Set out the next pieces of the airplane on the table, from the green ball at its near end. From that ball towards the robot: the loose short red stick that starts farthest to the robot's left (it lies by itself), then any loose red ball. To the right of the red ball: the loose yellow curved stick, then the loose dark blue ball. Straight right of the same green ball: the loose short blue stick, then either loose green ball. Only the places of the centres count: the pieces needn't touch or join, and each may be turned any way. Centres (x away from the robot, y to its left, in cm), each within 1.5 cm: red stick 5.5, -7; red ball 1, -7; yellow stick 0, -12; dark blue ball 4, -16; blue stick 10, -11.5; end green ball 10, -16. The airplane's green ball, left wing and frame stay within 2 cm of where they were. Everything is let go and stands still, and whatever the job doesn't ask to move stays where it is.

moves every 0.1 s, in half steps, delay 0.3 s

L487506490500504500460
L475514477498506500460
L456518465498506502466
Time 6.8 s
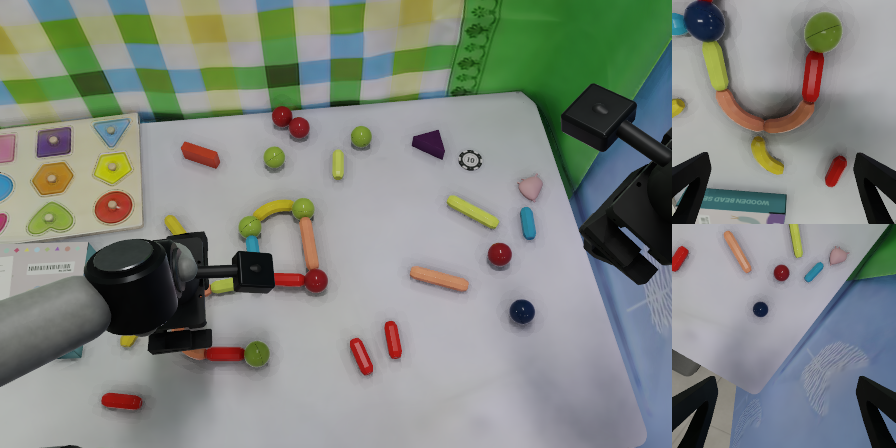C562 R567628317499596529570480569089e608564238 L456681311499600501514502401089e409593250

L448520460500508500486
L445518455500508500500e506454448
L443516453498508502500e510454451
L439504469502508502500
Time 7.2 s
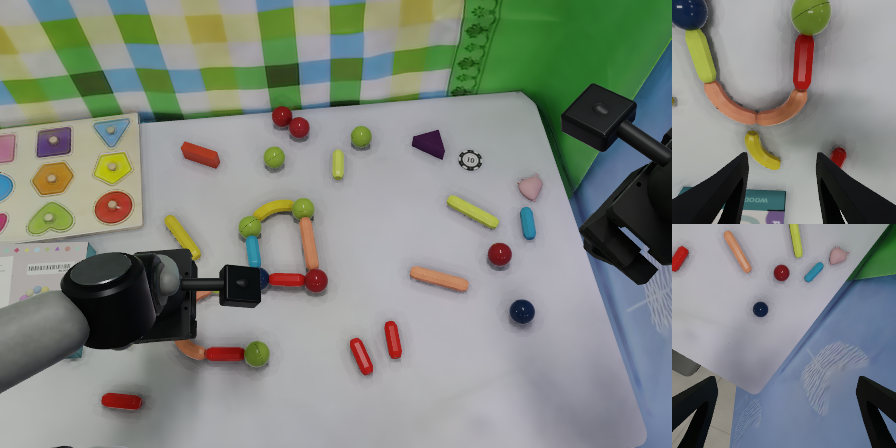C562 R567628317499596529570480569089e608564238 L452682307500600502508502400041e409589245

L437498474504508502500
L437508456500508502500
L439508456500508502500
L459504475
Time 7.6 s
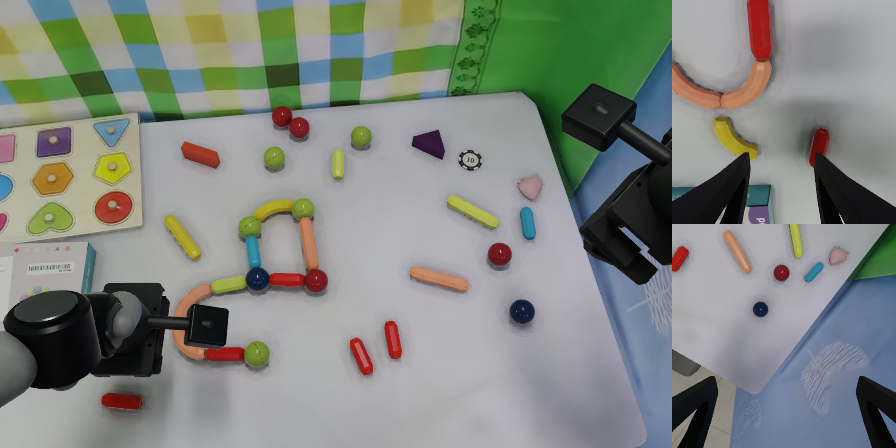C562 R567628317499596529570480569089e608564238 L445685299501600501500501400040e410582237

L464510478500502504500
L469516476500504502500
L465518474500502502500
L474512483
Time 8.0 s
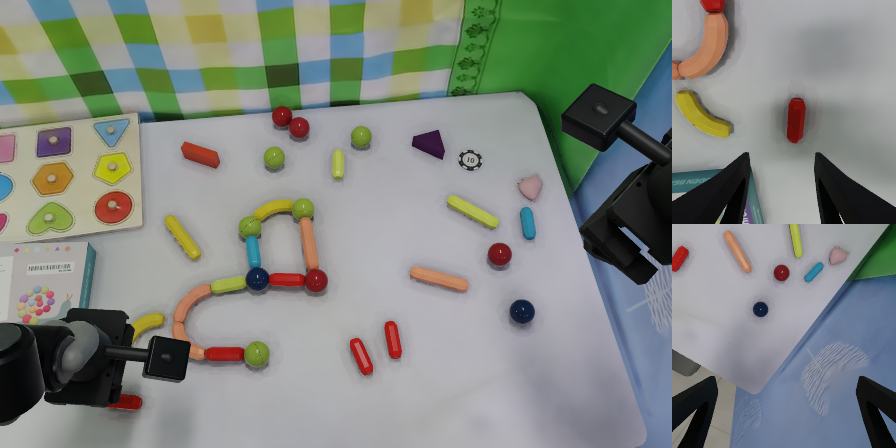C562 R567628317499596529570480569089e608564238 L435686292501600500493500400040e412577228

L488518486
L491524491498500500500
L491526489
L497522492
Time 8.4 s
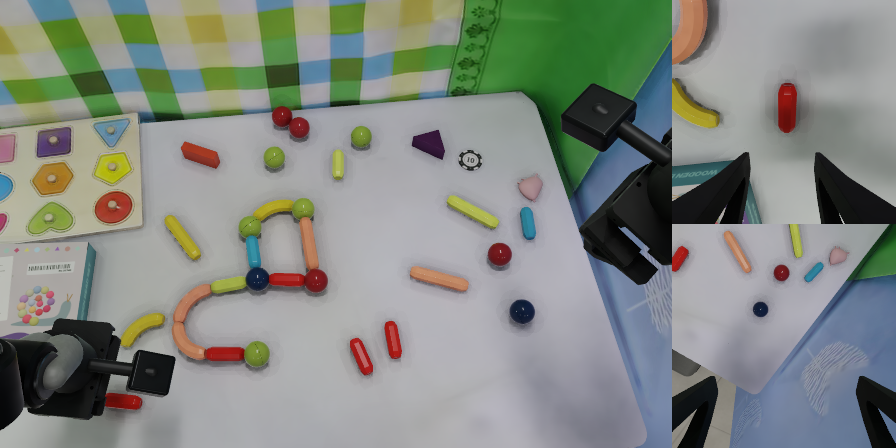C562 R567628317499596529570480569089e608564238 L430688290500600501491501400040e412576226

L497518494
L495518493
L495518493
L495518493
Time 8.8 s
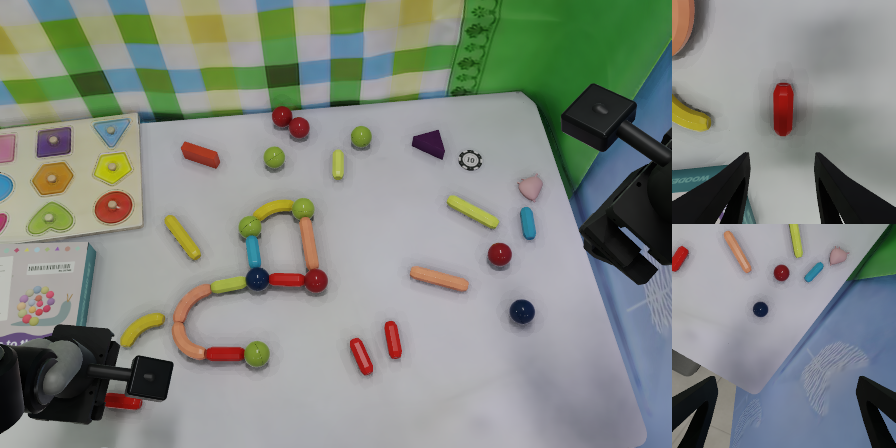C562 R567628317499596529570480569089e608564238 L429691289500600501491501400040e412577228

L495514493
L497510494
L496508496
L497506494
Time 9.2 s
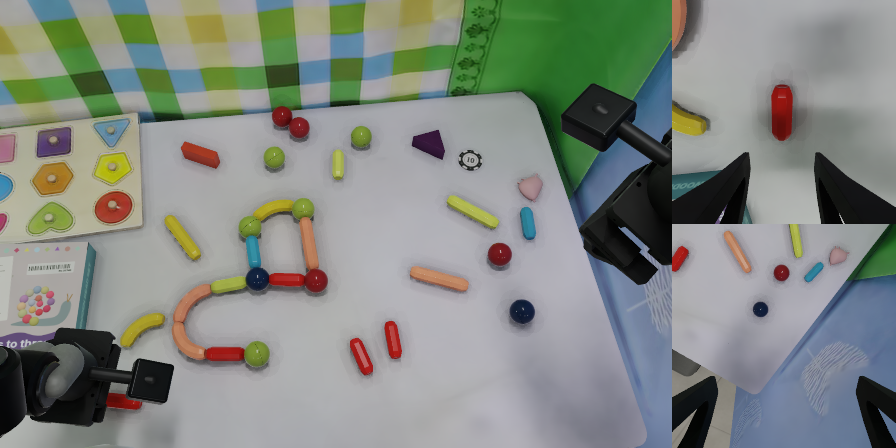C562 R567628317499596529570480569089e608564238 L429693288500600501491501400040e411579229

L495506493
L495506495
L496504496
L498502498
hold
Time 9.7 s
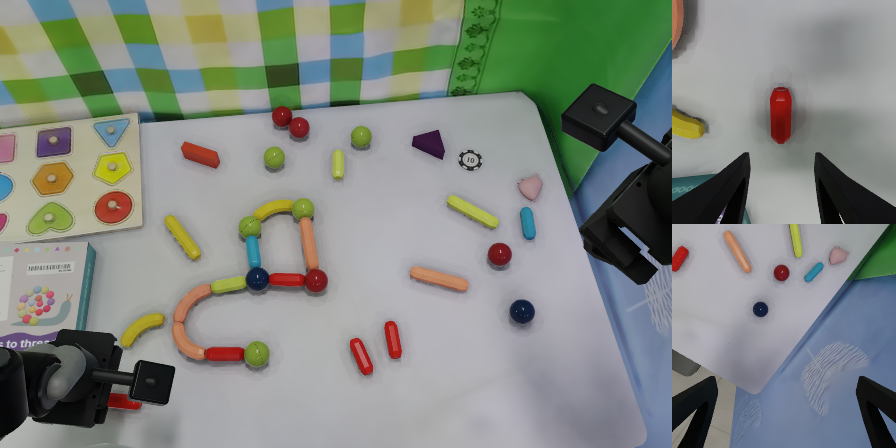C562 R567628317499596529570480569089e608564238 L429694288501600500491500400040e411579229

hold
R490502515498506502460 L498518504
R480504532496510504460 L497534508
R474516549494512503466 L500546504
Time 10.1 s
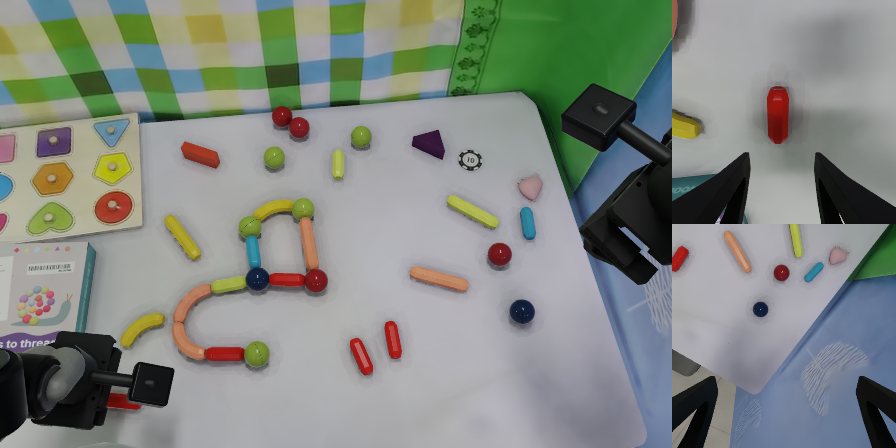C562 R567628317499596529570480569089e607565240 L429694288501600500491500400040e411579229

R474530553492516503487 L501544506
R480542554492518503500 L502538504
R484550552491516505500e470498567 L502530504
R492552547491516505500e467494557 L501522506
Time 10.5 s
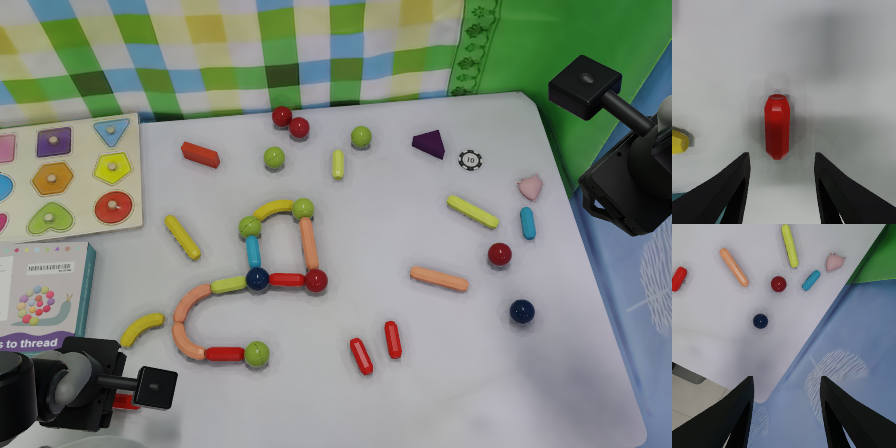C562 R564629324499596527576483563041e607565249 L428701288501600500491500400040e410583233

R492542547496516504500 L500518504
R495544546496516504500 L500514504
R506558537492518503500 L500510504
R508560535494520503500 L497506506502502500470
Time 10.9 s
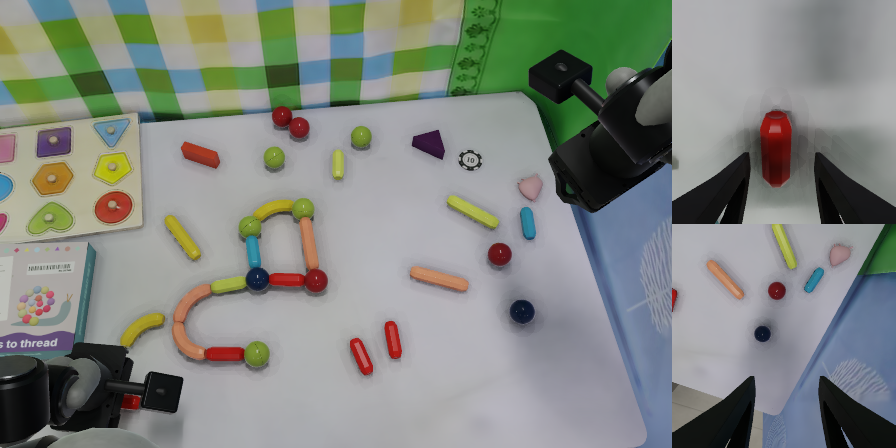C562 R563640334499598520585490552040e602566263 L429707288501600500491500400040e409587236

R508564531492518501500e470510547 L497502506502502500470
R511564529492518501500 L500500504500500500484
R508560531494518503500 L502500504500500500494
R512570522492518503500 L502500504500500500494
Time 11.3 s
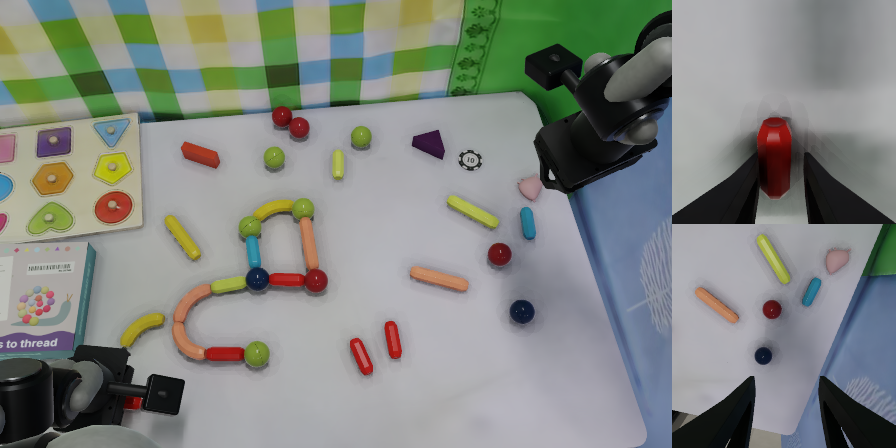C562 R565651342499599516591494540040e597568273 L428709288501600500491500400022e408589237

R514570520492520501500e469522545 L502500502500500500494
R514572518490520501500e467522544 L500492500500500500504
R510564521492518501500 L500486500
R505564525494518503500 L498478502
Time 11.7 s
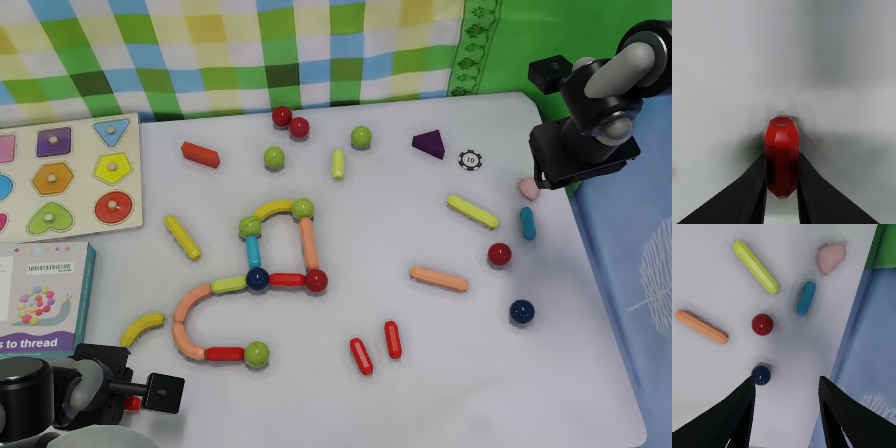C562 R568663348500599512596497527040e593572281 L428709289501600500491500400017e408589237

R510572515492518503500 L500470500
R511570511492518501500e469538537 L502464502
R505558511494514501500e466530532 L500466502
R497544510496510502500 L500472498
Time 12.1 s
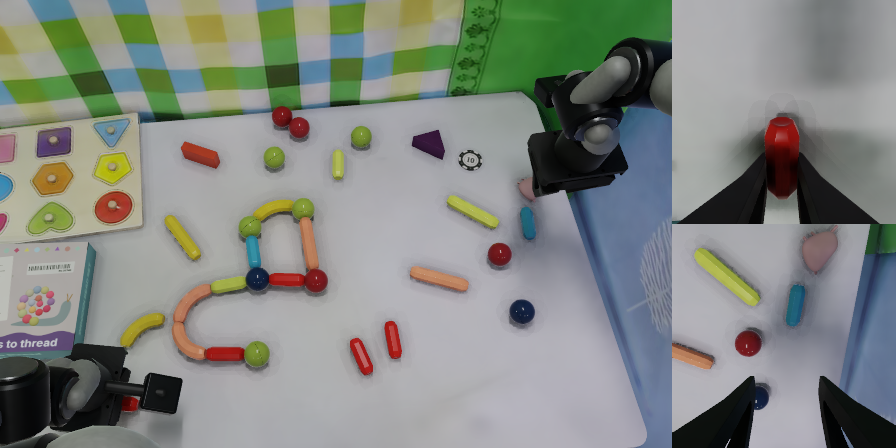C562 R572677352500600506599499514040e588578289 L428707288500600500491500400017e409588236

R493522507498506502500 L500484496
R498524502498504502500 L504482496
R500524504498504502500 L508478499
R500524502 L508476501500500500490
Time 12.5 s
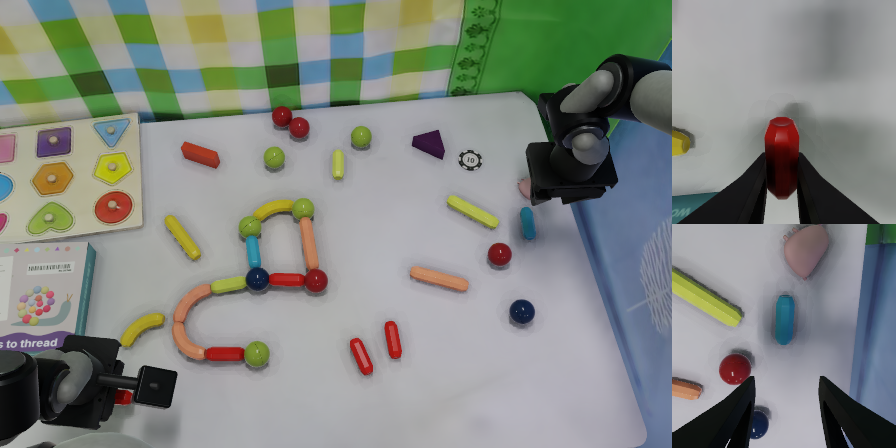C562 R574687354501600502600499504040e583585295 L427702289500600501490501400017e409584234

R496522502498504502500 L506480499500500500504
R494516503 L506484499
R498514502e485506508 L504486498
R498514502e485506508 L504486498
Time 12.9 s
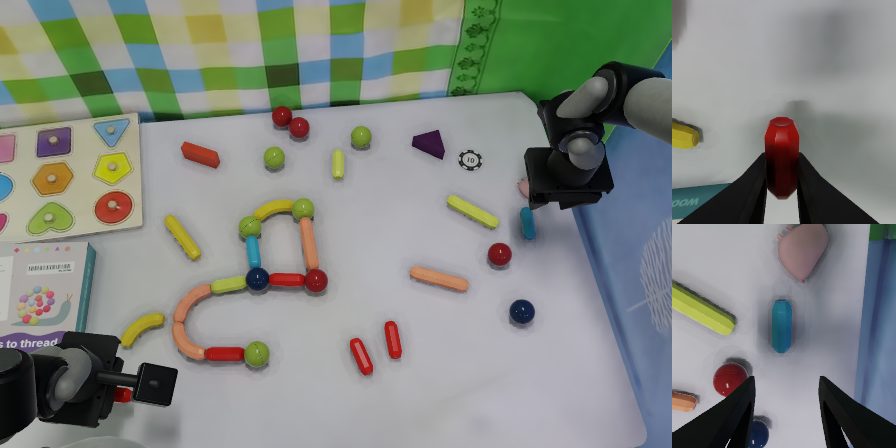C562 R575691355501600501600499502040e582588297 L428698289500600501490501401017e410582232

R498512502500502500500 L504484498
R497510508 L504486498
R495508505 L504490498
R496506500 L502494496
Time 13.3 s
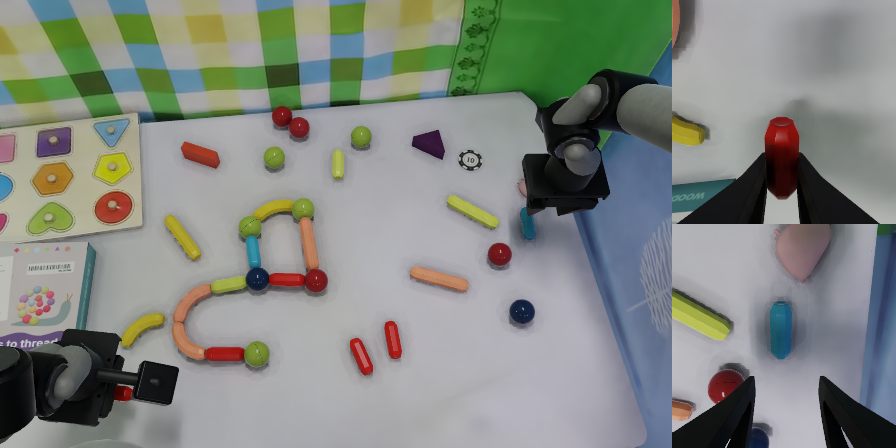C562 R575694354501600500600499500040e580590298 L429696289500600501490501401017e410581231

R496502500 L502496496
L502496496498498500490
L504496496498498500504
L504498498
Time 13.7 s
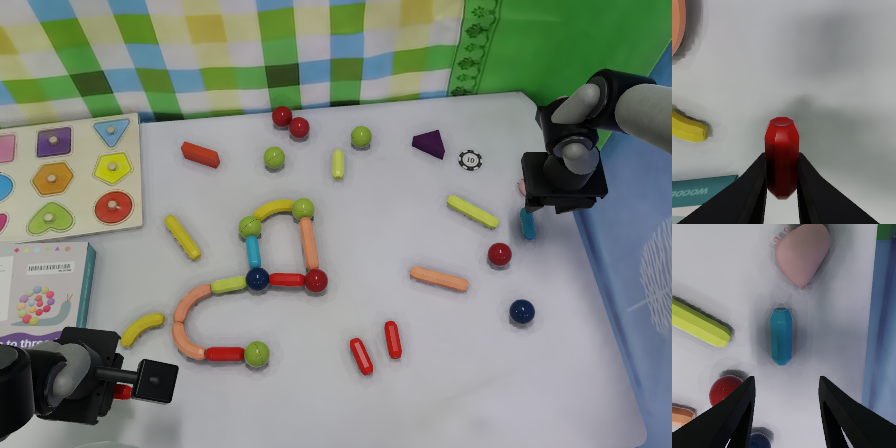C562 R575694355500600500600500499040e580590298 L429695289500600501489501401017e411580230

hold
hold
hold
hold
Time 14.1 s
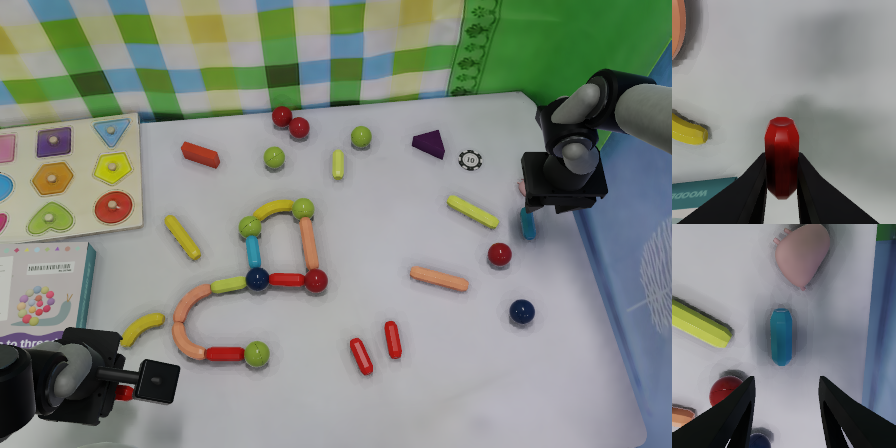C562 R575694355500600501600500499040e580590298 L430695289500600501490501401017e411580230

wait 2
R496518504 L518500500
R493534507498502500500 L536498502
R494548503 L562498507500500498500
R496550500 L569498512
R498542498 L572498508502500498500
R498532500 L574498507
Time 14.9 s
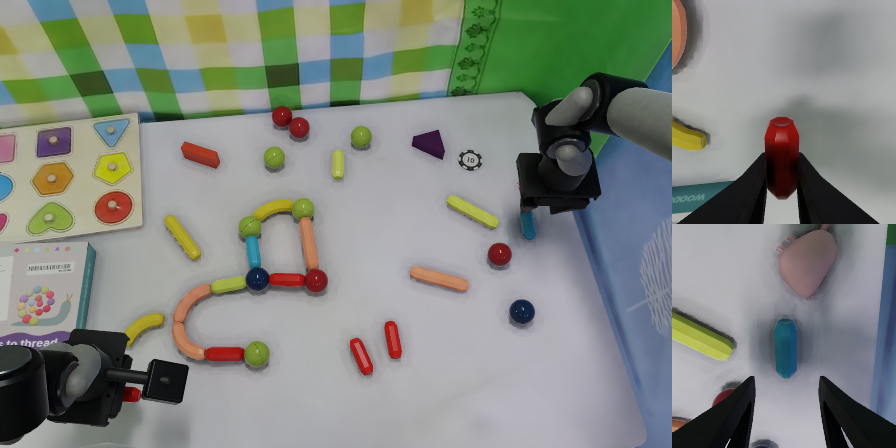C562 R574698357500600500600500498040e578593300 L434694289499600500492500400017e410581231

R500524502 L572500508500500498500
R500520502 L573500509
R500516500 L574500507500500498500e507522557
R500512500 L578504501e511524564
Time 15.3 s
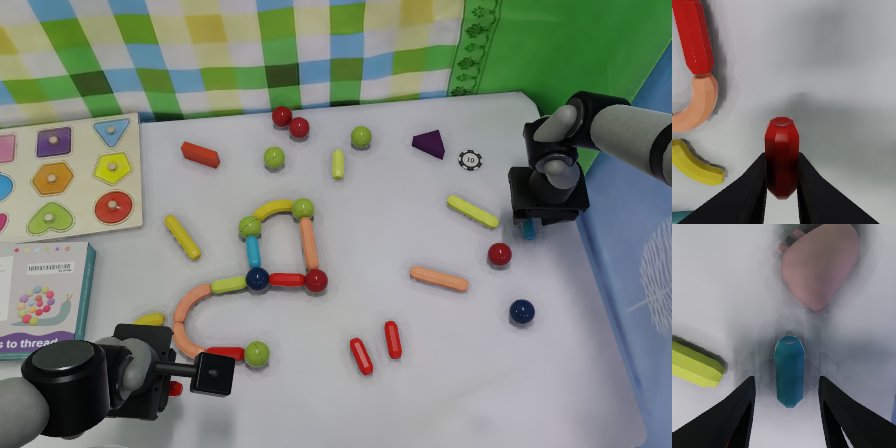C562 R574706356500600499600500498040e576599301 L445694290499600501494501400017e410584235

R500506500500498500470 L570498522506500501500
R502502500500500500470 L569500530508500499500
R502500502500500500483 L571518510502500496500
R502500502500500500494 L570534502
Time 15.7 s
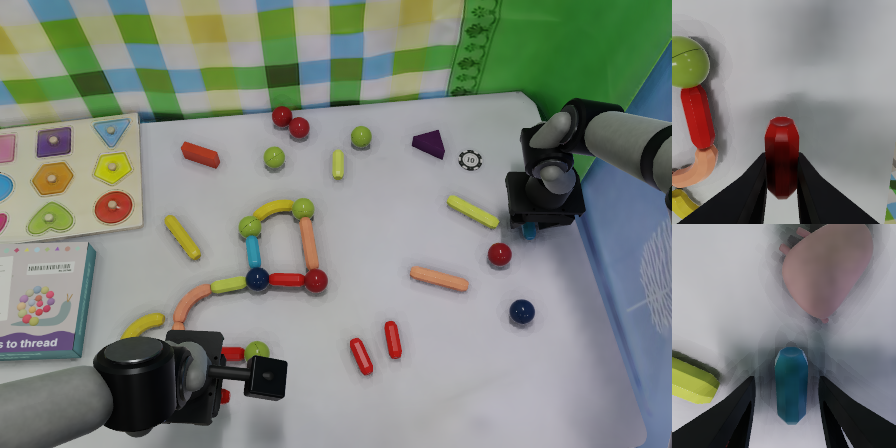C562 R573709356500600499600500498040e575601302 L460695288501600496495496400017e410590246

R500500500500498500494 L546544501e520550551
R500500500500498500494 L524548503500500498500e516538534
R502494498500500500504 L506542503
R502486498 L507532505
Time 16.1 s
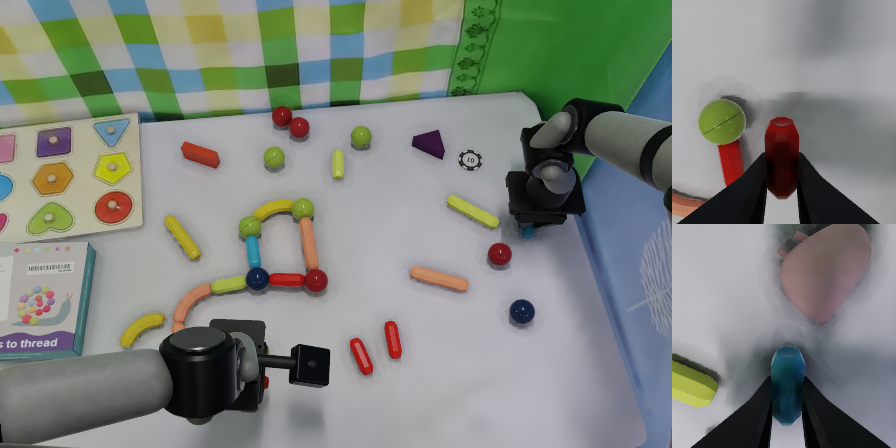C562 R574709357500600500600500497017e575602302 L472697293500600501496501400017e413600257

R500476500 L506526503502500498490
R504468504 L505522505502500498504
R509458507 L505518505
R510458501 L505514505
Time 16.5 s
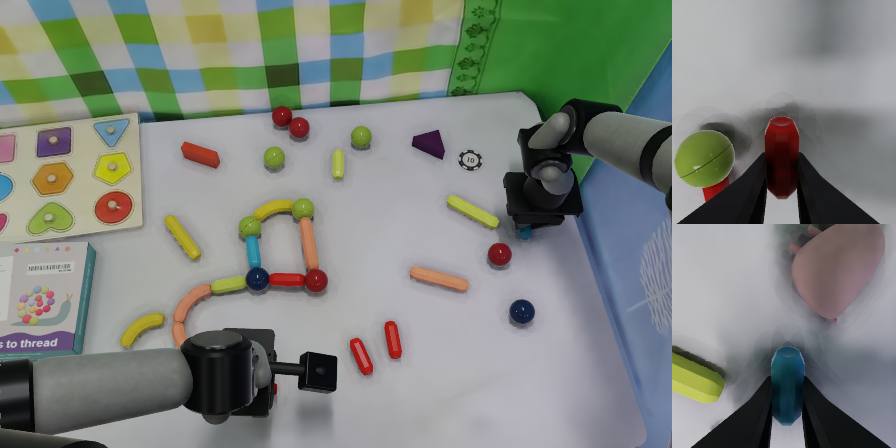C562 R572709356499600499600501498017e575601302 L474705292500600499497499400017e415606262

R510470501 L505510507
R506474499 L501506508
R502474496 L501502508e503492506
R502474498 L499502508e503490506
